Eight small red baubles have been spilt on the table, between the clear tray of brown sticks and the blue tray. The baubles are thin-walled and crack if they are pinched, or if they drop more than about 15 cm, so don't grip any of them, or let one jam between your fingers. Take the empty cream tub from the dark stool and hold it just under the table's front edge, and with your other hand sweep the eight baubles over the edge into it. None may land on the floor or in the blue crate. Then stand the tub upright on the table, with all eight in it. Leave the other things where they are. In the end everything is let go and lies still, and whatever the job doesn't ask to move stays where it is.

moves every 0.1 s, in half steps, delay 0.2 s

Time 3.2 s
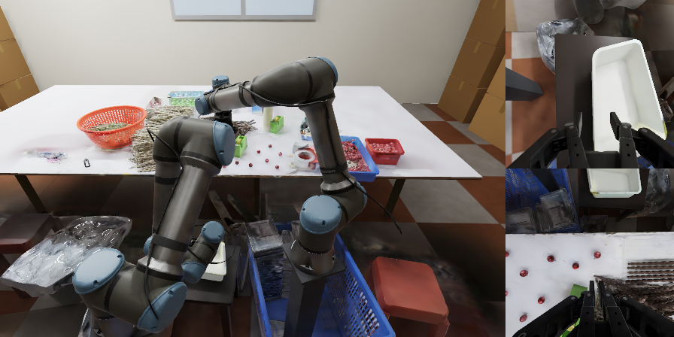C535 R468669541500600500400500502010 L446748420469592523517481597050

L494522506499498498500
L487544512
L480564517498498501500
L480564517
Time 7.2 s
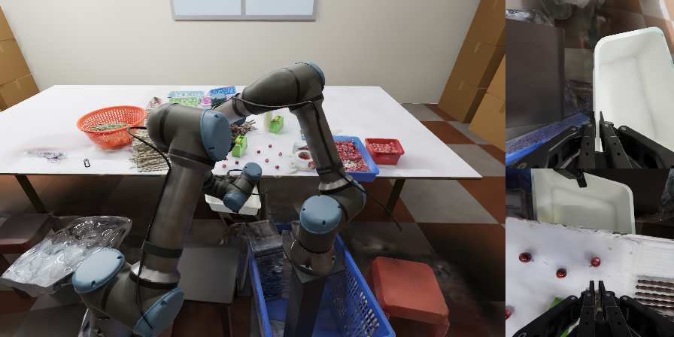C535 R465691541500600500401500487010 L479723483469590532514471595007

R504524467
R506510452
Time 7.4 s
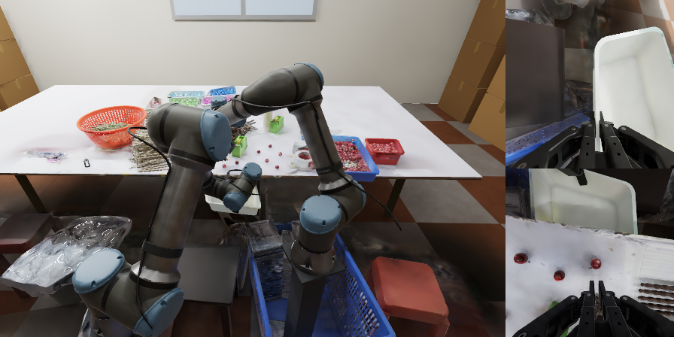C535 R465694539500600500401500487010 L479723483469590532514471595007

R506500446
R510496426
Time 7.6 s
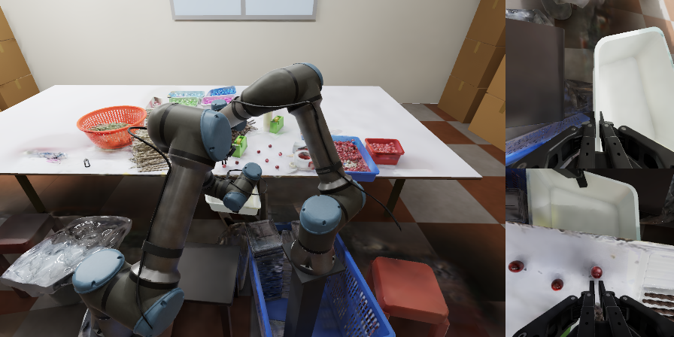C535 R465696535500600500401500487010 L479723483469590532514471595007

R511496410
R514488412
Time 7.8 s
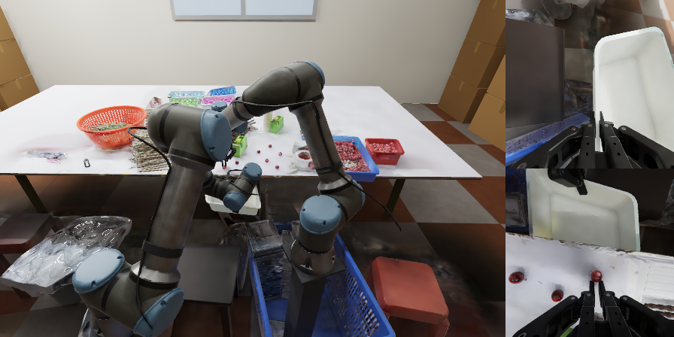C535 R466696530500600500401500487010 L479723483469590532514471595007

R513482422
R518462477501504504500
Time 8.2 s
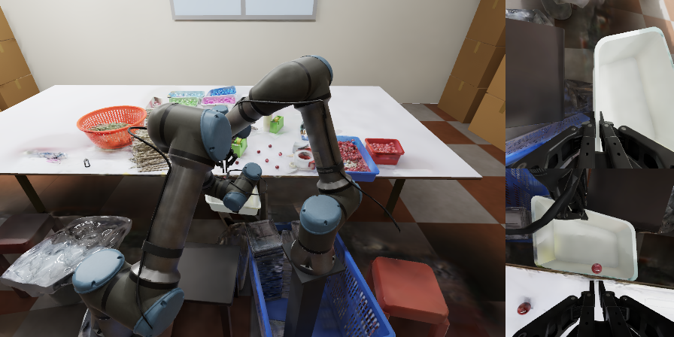C535 R469693516500600500401500487010 L479723483469590532514471595007

R550478612499530523500
R556498623500534527500
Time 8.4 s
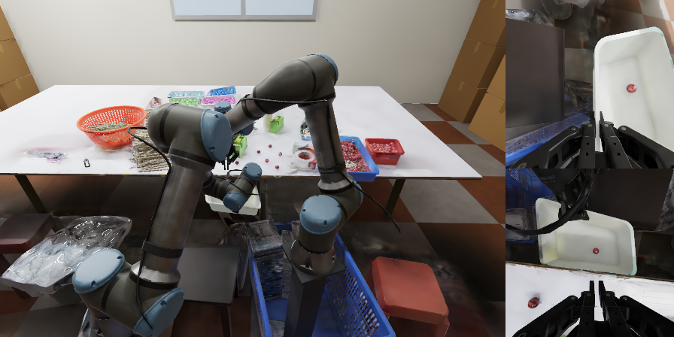C535 R471688522496600500400496491010 L479723483469590532514471595007

R550500612500532525500
R540506588501520516500
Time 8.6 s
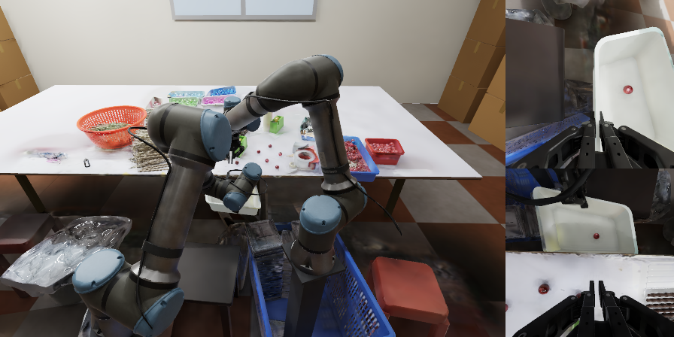C535 R478688537485599501401485505010 L479723483469590532514471595007

R533510571499512511500
R516510537
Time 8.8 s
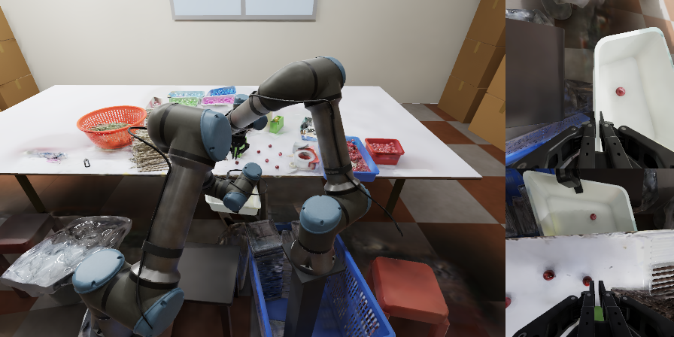C535 R481688545480598502403480511010 L479723483469590532514471595007

R509504516
hold
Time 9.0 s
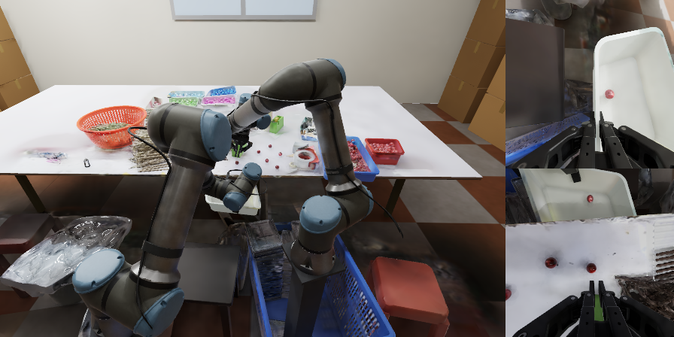C535 R483689548479598502403479513010 L479723483469590532514471595007

hold
hold
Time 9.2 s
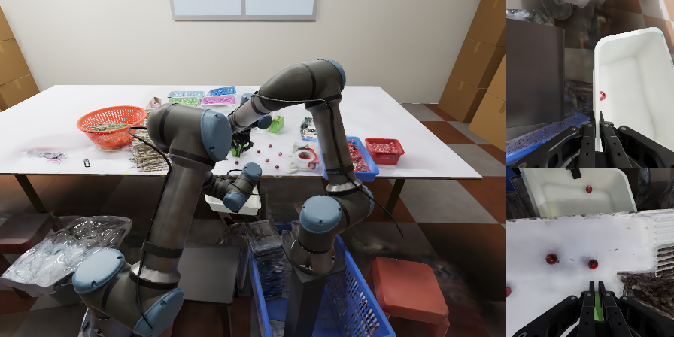C535 R483689548479598502403479513010 L479723483469590532514471595007

R499514498
R499530498
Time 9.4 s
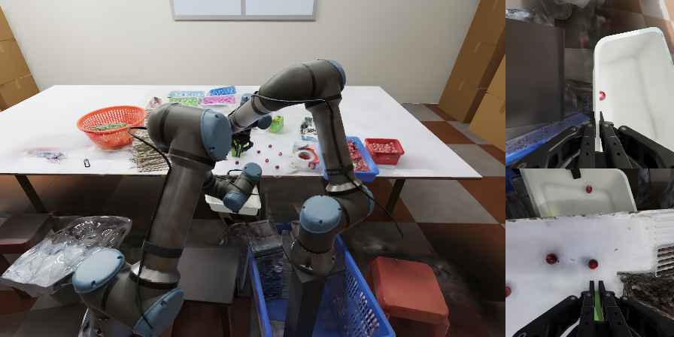C535 R483689548479598502403479513010 L479723483469590532514471595007

R499534484
R497526471
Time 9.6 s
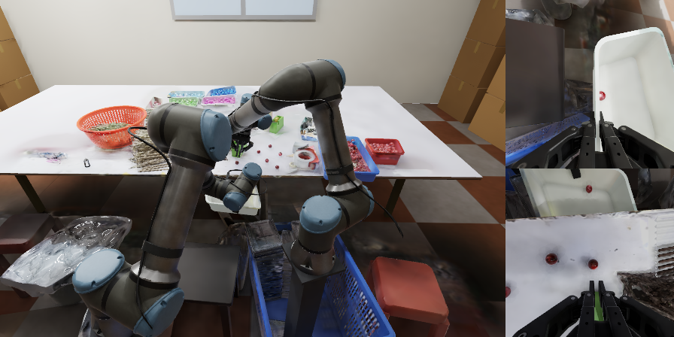C535 R483691548479598503403479513010 L479723483469590532514471595007

R494512456
R493502450
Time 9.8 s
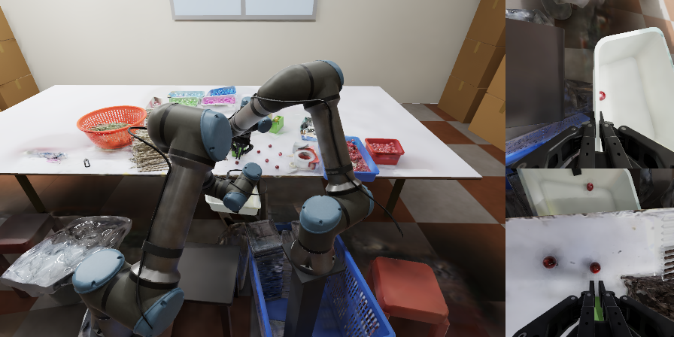C535 R483695544479598502403479513010 L479723483469590532514471595007

R490498428
R489498411
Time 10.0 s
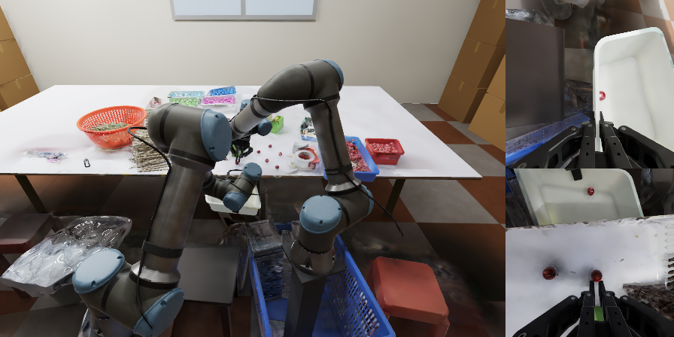C535 R482695539479598502403479513010 L479723483469590532514471595007

R487496399
R487496399
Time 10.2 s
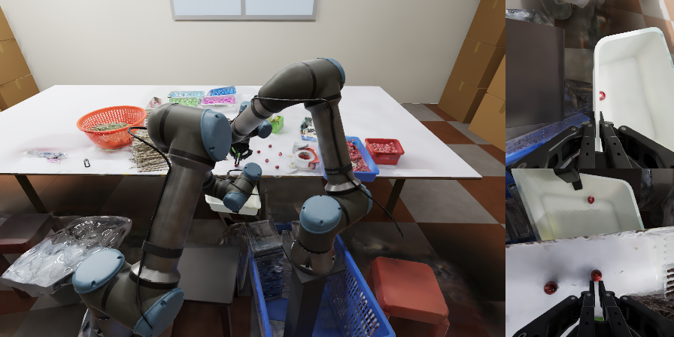C535 R481695531479598502403479513010 L479723483469590532514471595007

R490486417
R495478437
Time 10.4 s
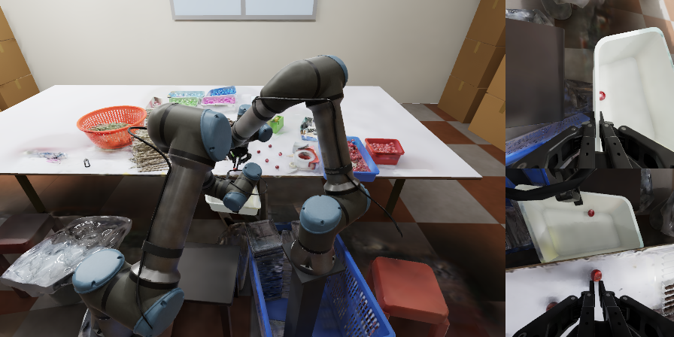C535 R480695524479598502403479513010 L479723483469590532514471595007

R512464492503492495500
R529458531501482489500
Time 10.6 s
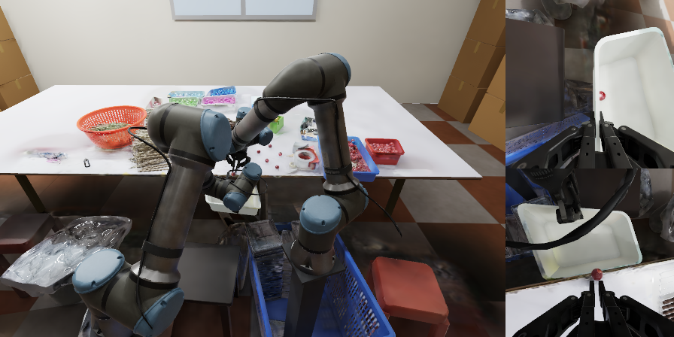C535 R479693518479598502403479513010 L479723483469590532514471595007

R550468579502464480500 L517500501
R561484594501452477500 L534500500503500501493
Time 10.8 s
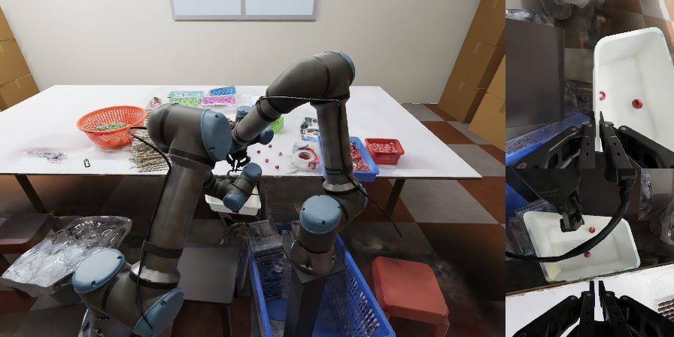C535 R482689521483599501402483505010 L479723483469590532514471595007

R564502597502450474500 L561498500
R559502588501454477500 L577498499
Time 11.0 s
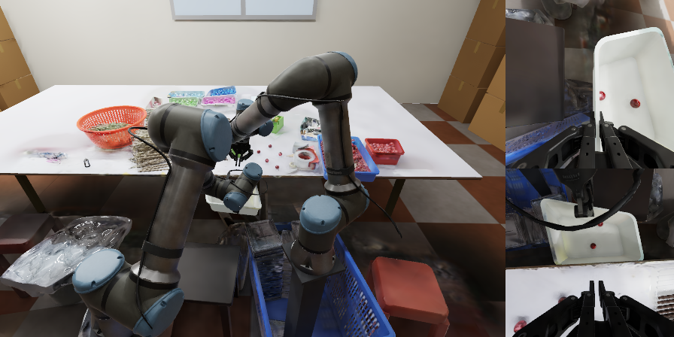C535 R487688527489599500401489493010 L482723483469589532514471595007

R547508569501470485500 L596498499
R539512557501482491500 L606500498
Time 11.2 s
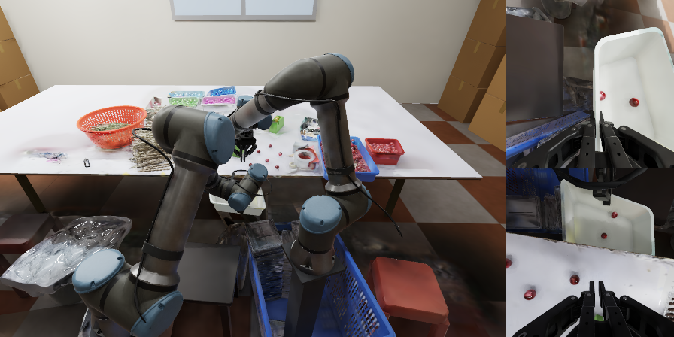C535 R493688537498600500403498476010 L490723483468589533514470594007

R520510529 L611500498
R509504514 L613498498
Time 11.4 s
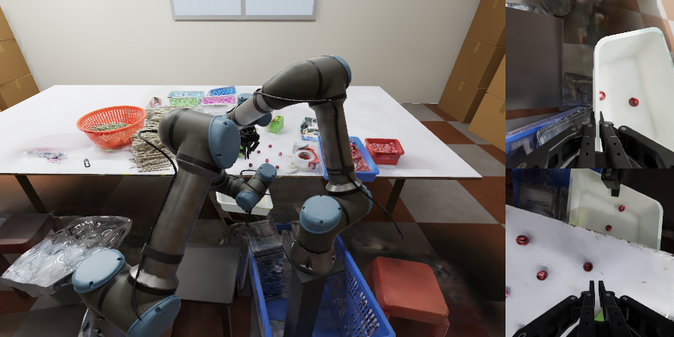C535 R496689541500600500404500472010 L498723483468589533514470594007

L602498497
L594498498
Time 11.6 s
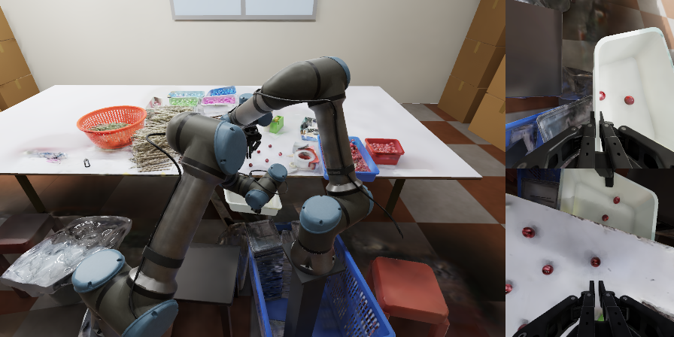C535 R497689543501600500404501471010 L508723483468589533514470594007

L571500499
L559500500503500501493
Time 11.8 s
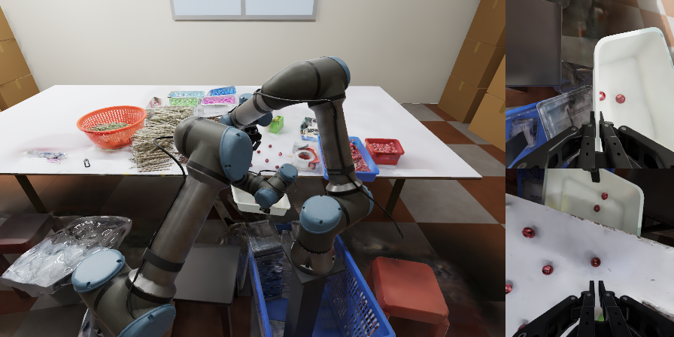C535 R497689543501600500404501471010 L517723482468589533514470594007

L529500499
L513498500
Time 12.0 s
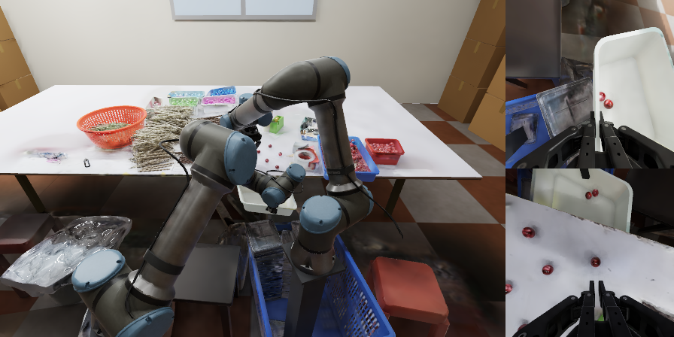C535 R497689543501600500404501471010 L522723482468589533514470594007

hold
hold
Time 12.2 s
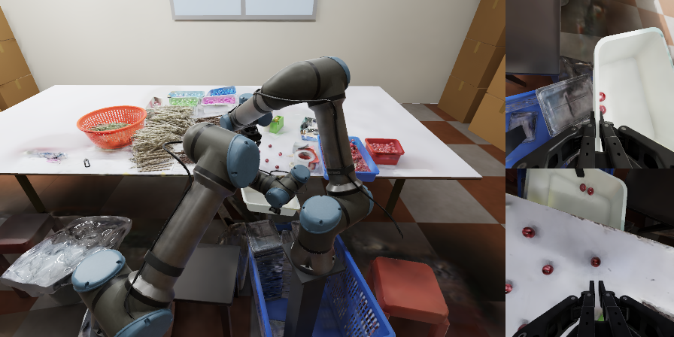C535 R497689543501600500404501471010 L524723482468588534514469594007

hold
hold
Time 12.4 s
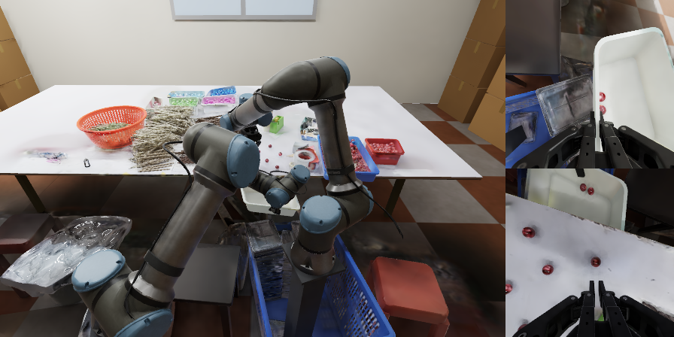C535 R497689543501600500404501471010 L524723482468588534514469594007

hold
hold
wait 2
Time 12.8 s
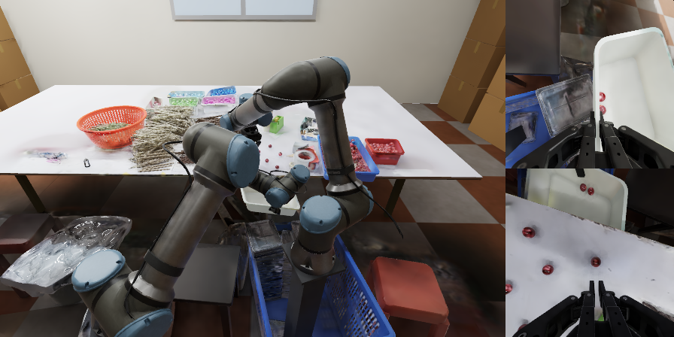C535 R497690543501600500404501471010 L524723482468588534514469594007

R501516497
R501532496
R505534482
R508526472
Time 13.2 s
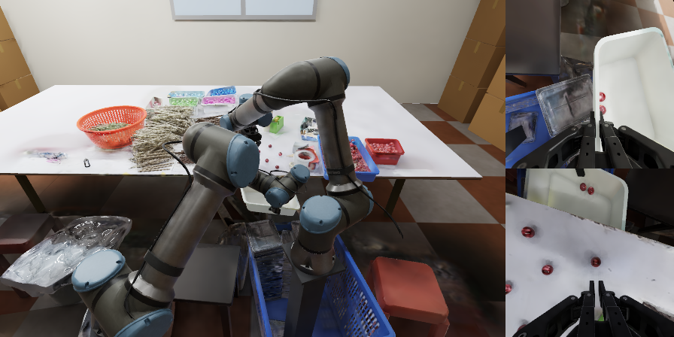C535 R497692543501600500404501471010 L524723482468588534514469594007

R511512457
R511502455
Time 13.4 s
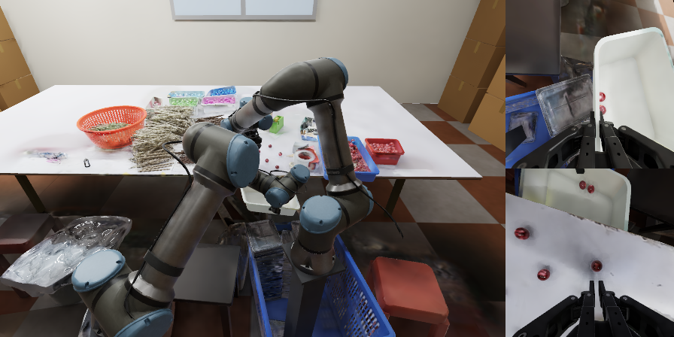C535 R498695539501600500404501471010 L524723482468588534514469594007

R517496434
R521496422
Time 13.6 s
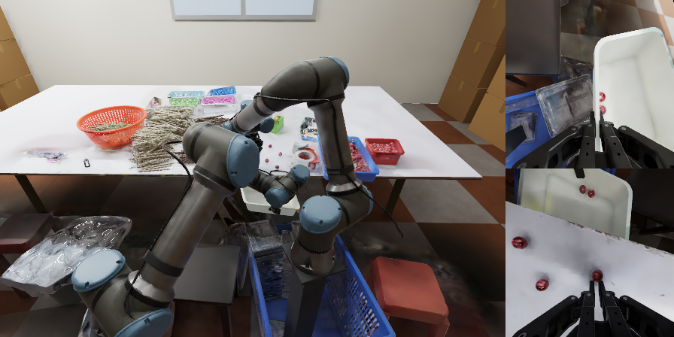C535 R499695536501600500404501471010 L524723482468588534514469594007

R525496408
R524496411
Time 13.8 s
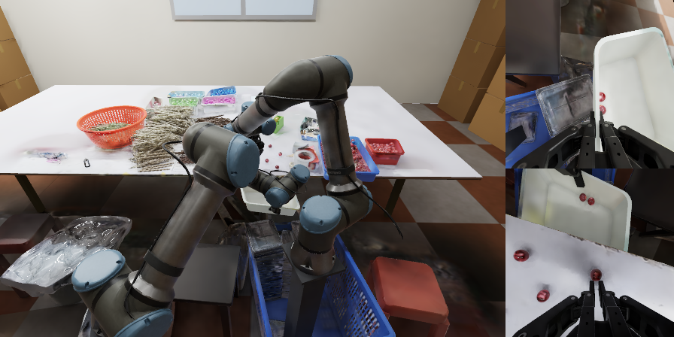C535 R501695529501600500404501471010 L524723482468588534514469594007

R525480433
R526464456
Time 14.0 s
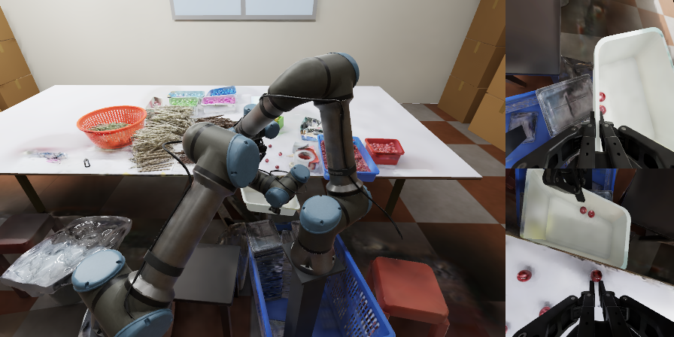C535 R504695521501600500404501471010 L524723482468588534514469594007

R544458505501514502500
R562464537501528502500
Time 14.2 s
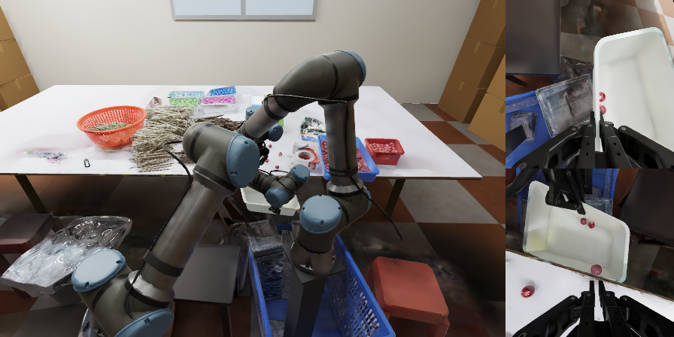C535 R506692517501600500404501471010 L524723482468588534514469594007

R586478571501546502500
R598490578500554500500
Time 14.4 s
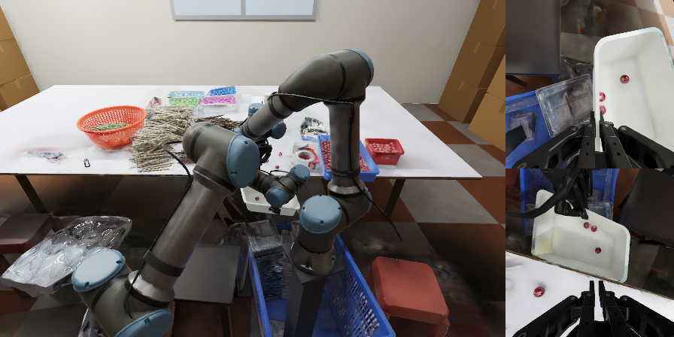C535 R513688521500600500402500482010 L524723482468588534514469594007

R598500578498554501500
R588500571500550500500
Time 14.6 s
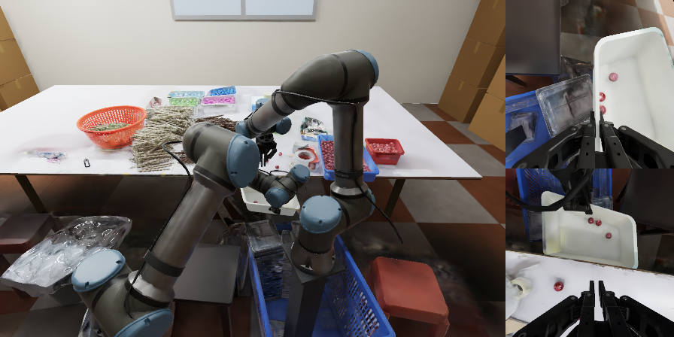C535 R522688528500600500400500500010 L524723482468588534514469594007

R566506555500532500500
R554512544500518500500
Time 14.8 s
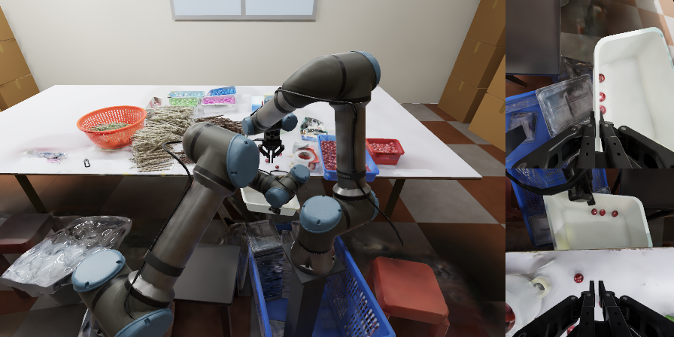C535 R530688534500600500401500514010 L524723482468588534514469594007

R528510523
R511504509
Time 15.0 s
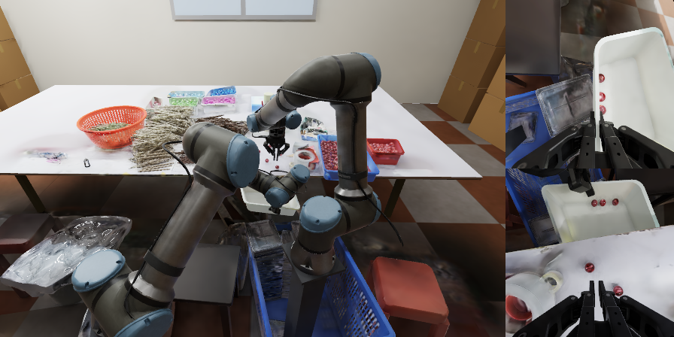C535 R534689538500600500402500519010 L524723482468588534514469594007

hold
hold
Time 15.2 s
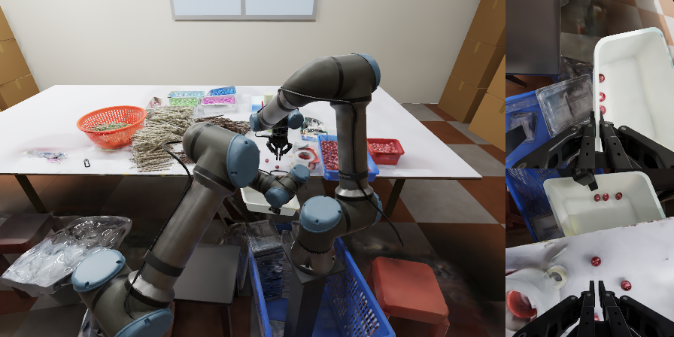C535 R535689539500600500402500519010 L524723482468588534514469594007

R499514496
R498530494
R496534482
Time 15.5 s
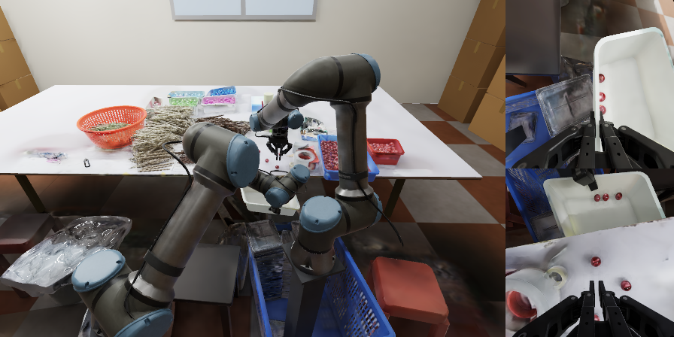C535 R535690538500600500402500519010 L524723482468588534514469594007

R493528473
R492514461
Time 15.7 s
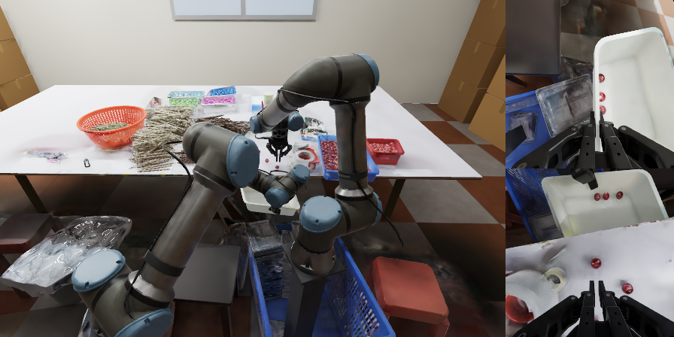C535 R535693538500600500402500519010 L524723482468588534514469594007

R491504457
R488498441
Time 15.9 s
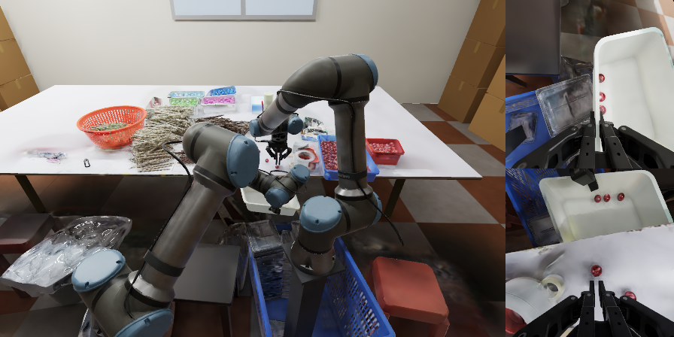C535 R534695534500600500402500519010 L524723482468588534514469594007

R485498427
R485498419
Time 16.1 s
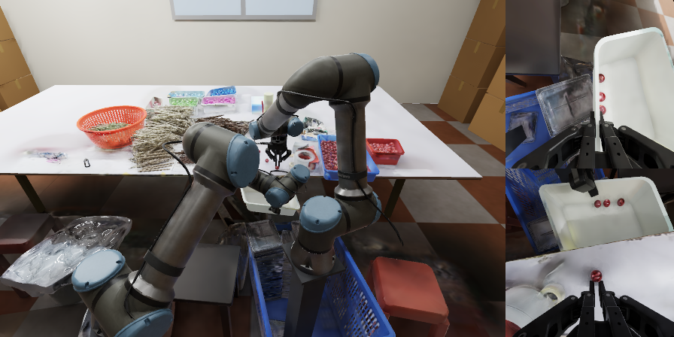C535 R533695530500600500402500519010 L524723482468588534514469594007

R485496421
R486474456
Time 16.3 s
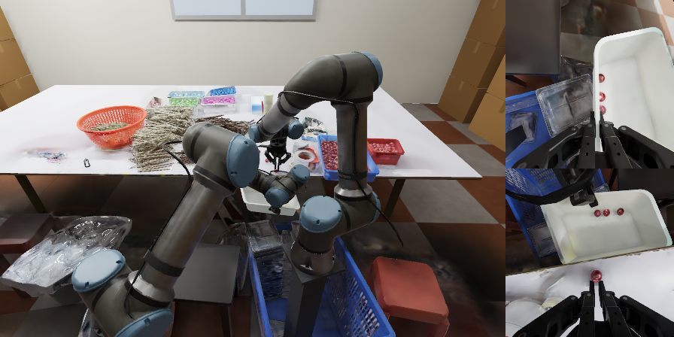C535 R531695520500600500402500519010 L524723482468588534514469594007

R487452492
R483454552500492500500
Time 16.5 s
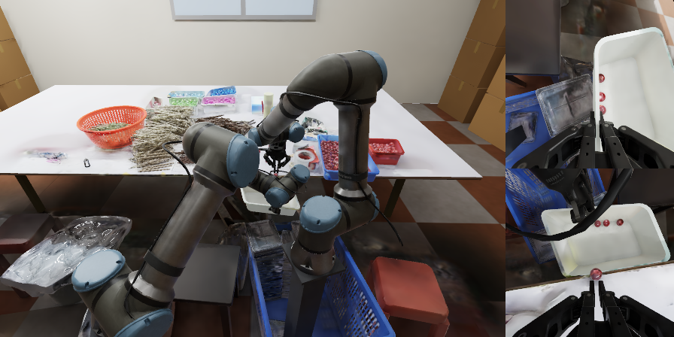C535 R530694516500600500402500519010 L524723482468588534514469594007

R477474587500488500500
R472492622500482500500
